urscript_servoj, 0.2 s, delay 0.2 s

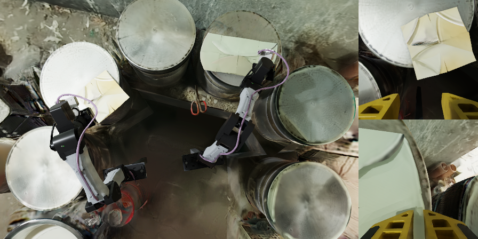R joints -39 113 76 1 18 -28, 390 -579 932, 41 -72 -56, -48 -69 54, 9. L joints 12 81 103 -86 0 -3, 280 259 1118, 42 9 -90, 25 -97 2, 39. Camera 132 -79 2111, 7 -3 -100, -17 -98 2
servoj([-0.6752, 1.9740, 1.3245, 0.0160, 0.3133, -0.4895]) # right
rq_move(232) # right
servoj([0.2026, 1.4051, 1.7901, -1.5027, -0.0071, -0.0468]) # left
rq_move(149) # left

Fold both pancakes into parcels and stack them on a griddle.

servoj([-0.6246, 1.9263, 1.2567, 0.2355, 0.5156, -0.7098]) # right
rq_move(255) # right
rq_move(147) # left
